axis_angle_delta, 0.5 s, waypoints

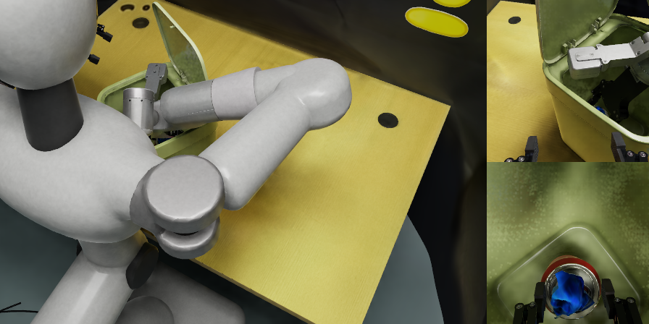R 291 67 139, 44 20 -88, 48 -88 4, 53. L 308 225 343, 26 -83 -50, -96 -29 0, 69. Camera -247 -454 1049, 51 28 -82, 49 -87 0

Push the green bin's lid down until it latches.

right position: 0.3 1.8 6.0; rotation: 0.53 -0.37 0.76 10.1; gripper: 5.3
left position: 0.0 0.0 0.0; gripper: 7.1
